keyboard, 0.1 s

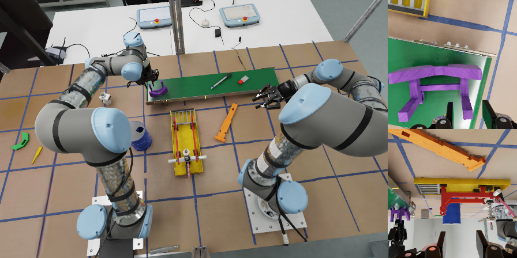R 282 802 505, -88 43 -22, 24 -1 -97, 38. L -266 877 679, 0 100 0, -94 0 -34, 37. Camera 1019, -2 91 42, 100 2 0

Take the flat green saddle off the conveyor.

R> x1 L> f1
